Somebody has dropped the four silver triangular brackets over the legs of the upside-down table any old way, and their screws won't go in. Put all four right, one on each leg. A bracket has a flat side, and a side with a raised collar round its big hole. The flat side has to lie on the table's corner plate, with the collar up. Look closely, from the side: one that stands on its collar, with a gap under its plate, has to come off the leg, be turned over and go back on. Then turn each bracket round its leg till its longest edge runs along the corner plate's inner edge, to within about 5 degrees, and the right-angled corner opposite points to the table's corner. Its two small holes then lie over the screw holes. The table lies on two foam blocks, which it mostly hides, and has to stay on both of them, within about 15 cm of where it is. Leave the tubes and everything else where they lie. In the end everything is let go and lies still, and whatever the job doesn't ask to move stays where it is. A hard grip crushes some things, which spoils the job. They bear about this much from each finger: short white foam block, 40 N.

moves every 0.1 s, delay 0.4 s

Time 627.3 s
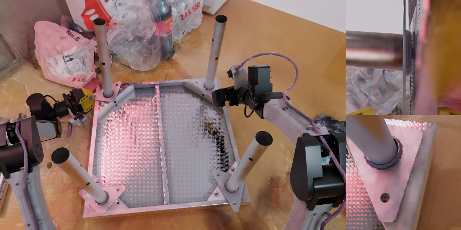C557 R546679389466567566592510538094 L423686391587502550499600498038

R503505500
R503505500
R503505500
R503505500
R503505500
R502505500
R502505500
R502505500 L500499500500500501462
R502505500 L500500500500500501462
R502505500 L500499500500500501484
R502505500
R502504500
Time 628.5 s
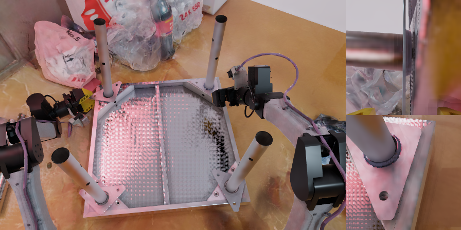C557 R547679389466567566592510537094 L423686391587502550499600497027

R501504500
R500504500 L503479497497497505498
R500504499 L506459495497494510498
R500504500 L510440493496491512498
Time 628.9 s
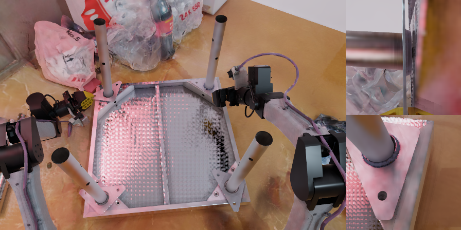C557 R547679389467567566592510537094 L423685392587502550498600499002

R499504500 L511426493499490513498
R499504500 L512424492501489510498
R500504499 L512432490500488506498
R499504499 L511438489500487503498
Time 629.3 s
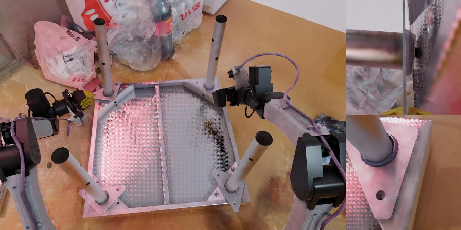C557 R547679389467567566593510537094 L424681391584508553495600493002

R499504500 L511434488501488501498
R499504500 L512426488503490500498
R499504500 L513419488505491500498
R499504499 L513418490505495499498
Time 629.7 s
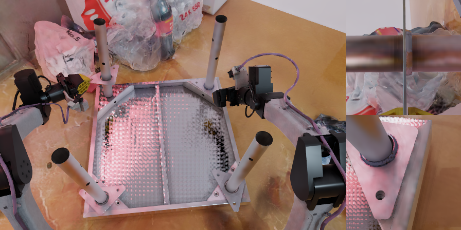C557 R547679389467567566593510537094 L428659390576517563485599492002

R499504499 L512416492506499499498
R499504500 L512416493506501498498
R500504500 L512420493506502498498
R499504499 L511426493504501498498
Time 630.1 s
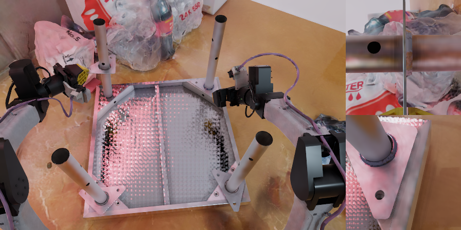C557 R547679389467567566593510537094 L430645390566521572483598487002

R499504499 L511428493504501499498
R499504499 L509446492504501499498
R499504500 L506467493503502498498
R499504500 L505485493501504498498
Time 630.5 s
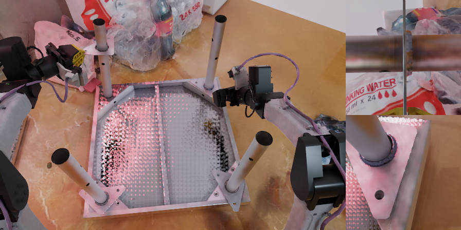C557 R547679389467567566593510537094 L433625390565519573484598489002

R499504499 L506487493502504497498
R499504499 L506485493503504498498
R499504500 L506484493503505498498
R500504500 L506484493503505498498
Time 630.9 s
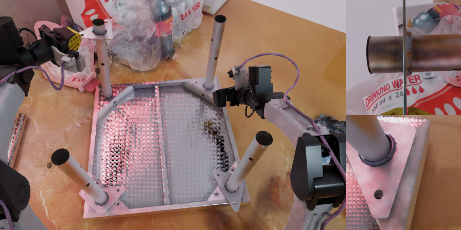C557 R547679389467567566593510537094 L435613390563519575483598490002

R500504500 L506484493504505498498
R499504499 L506484493504505498498
R499504499 L507484493504505498498
R500504500 L506484493504505498498
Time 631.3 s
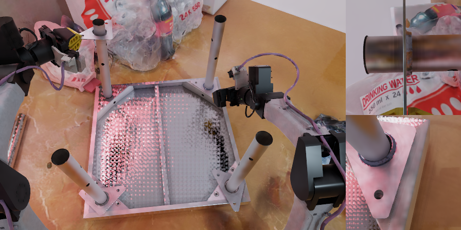C557 R547679389467567566593510537094 L435613390563520575483598489002

R500504499 L506484493504505498498
R499504499 L507484493504505498498
R499504499 L507484493504505498498
R500504500 L506484493504505498498
R499504499 L506484493504505498498
R499504499 L506484493504505498498
R499504499 L506484493504505498498
R499504500 L506484493504505498498
R500504500 L506485493504505498498
R500504500 L506485493504505498498
R499503500 L506485493504504499498
R499504500 L506485493505505499498
R499504500 L506485493505505499498
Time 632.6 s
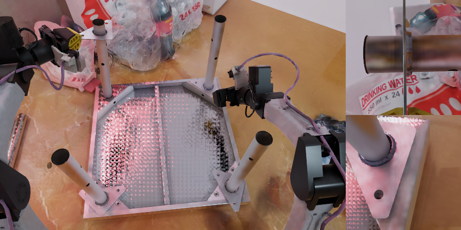C557 R547679389467567566593509537094 L435613390563520575483598488002

R500504499 L506485493505505499498
R490487487500494500460 L508473493505505499498
R480470475500488500460 L510461494505505499498
R471454462501483500460 L512447495505505500498
R465440454503479501460 L512443495504504500498
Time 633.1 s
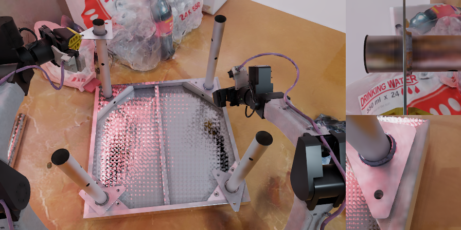C557 R547679389467567566593509537094 L435613390563520575484598487002

R466440456503480502460 L508462495492500488498
R471448461502481501474 L505486497480497477498
R476459464499484501491 L501511504468494468498
R483476473498488500500 L498516508473493475498
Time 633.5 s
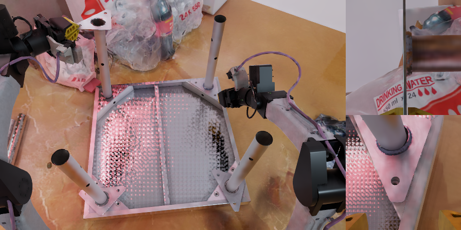C557 R546676384464569563591509541045 L435605391565518574484598490002

R482477471497488500500 L497512509473492473498
R481472469498488500500 L497509508472492470498
R478462465499487500500 L497507509469491465498
R482466471500489501500 L497506509476492473498
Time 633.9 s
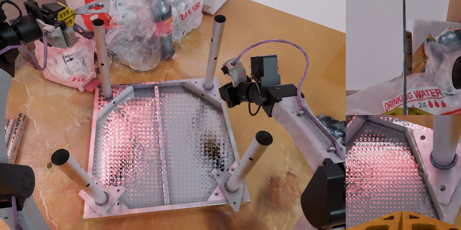C557 R537658375453566559582507557000 L438592387569514571499598481002

R481467469500490501500 L497506509475492472498
R479472466498490500500 L497506509473492470498
R474472462497488499500 L497506509469491466498
R479476469499490500500 L497506509477492474498
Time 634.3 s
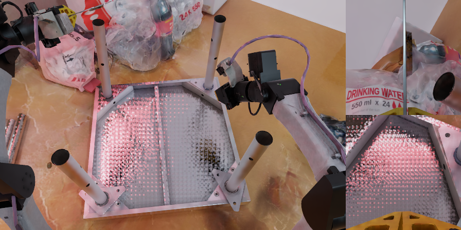C557 R532653368449569552576508564000 L437593388569516570526585455002

R479479468499491500500 L497503508476492473498
R477483466499492499500 L497501507475491470498
R471481463499492499500 L497501507471490466498
R476482471500494499500 L497501507479492474498
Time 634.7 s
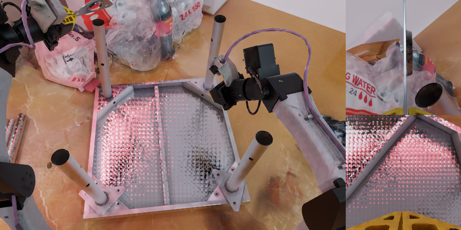C557 R526644361446569547570507571000 L437594389570516570550559436002

R477484472500495499500 L497501507478492474498
R476487472500496499500 L497501507476491471498
R472489469500496498500 L497500507472490467498
R477490474 L497500508479492475498
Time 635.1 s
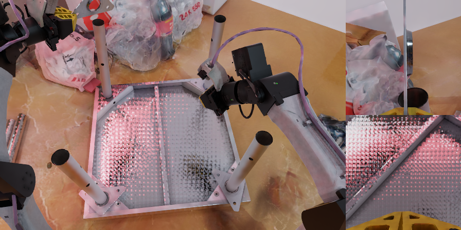C557 R516640351442571540562506578000 L436595389570516569567518428002

R478490476502498500500 L497500508478492474498
R476491476502499501500 L497500508476491471498
R471493473502498501500 L497499508472490467498
R476495478 L497499507480492475498
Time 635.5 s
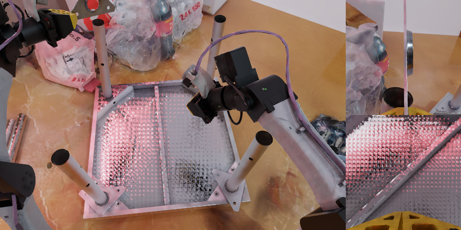C557 R509639345442573537558505582000 L436596389571515569571484431002

R476500481502499502500 L497499507479492474498
R475503481502499502500 L497499508477491472498
R468503478503498502500 L497499508473490467498
R473498481503498503500 L497499508480492475498
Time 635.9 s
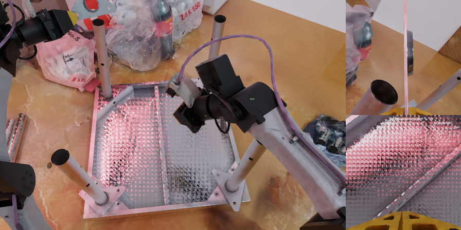C557 R500637337441573535553503585000 L436597389571515569565447445002

R473502484504497505500 L496499508479492474498
R473509486503497505500 L496499508477491472498
R468514483503496505500 L496499508473490468498
R473505486503496506500 L496499508481492476498
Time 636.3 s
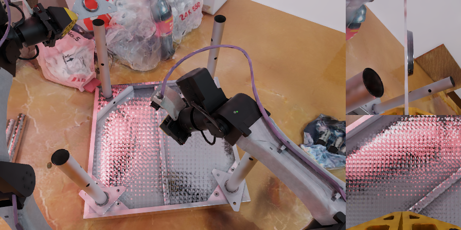C557 R490640329441574532548501588000 L436598389570514570546416471002

R472508488504495507500 L502501505489493486498
R473516491503494507500 L507502503497495494498
R470524489503492507500 L512502499501496498498
R474516490502493507500 L509493497505495501498
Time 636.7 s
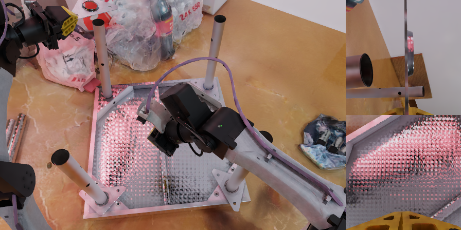C557 R482645323438573530543500590000 L436599389570514570521402498002

R473518490503490508500 L508481493510494503498
R473525491503488509500 L508474491513494504498
R472537489502486508500 L511477490512494504498
R476529490501488506500 L507479494511495504498
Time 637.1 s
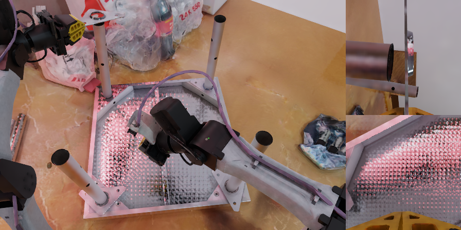C557 R477651320436571529540499592000 L439605389571517568511401514002

R475527487501486507500 L505484497510494504498
R475525483502484508500 L503488498510494504498
R475529480501482507500 L503490497510493503498
R479527482500485505500 L502487497510494503498
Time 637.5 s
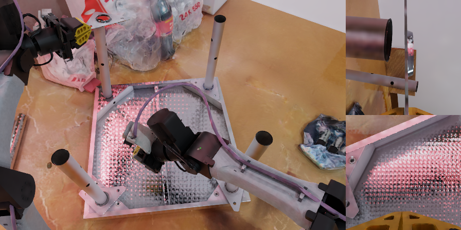C557 R471660317430567523531499595000 L444605385572517568510401514002

R482523483500486505500 L496484498511494503498
R486518483500487505500 L490482500512494504498
R487517483500488505500 L488484501511494504498
R488518484500489504500 L488486502510495504498
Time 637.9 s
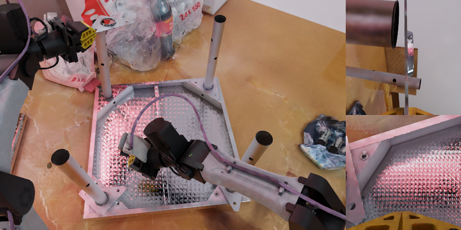C557 R467667315425564516520499598000 L447607384571518568511402515002

R490518485499491503500 L487486502510495504498
R491515487499492502500 L487487502510495504498
R492514487499492502500 L488488501510495504498
R492514488499492502500 L489489501510496504498
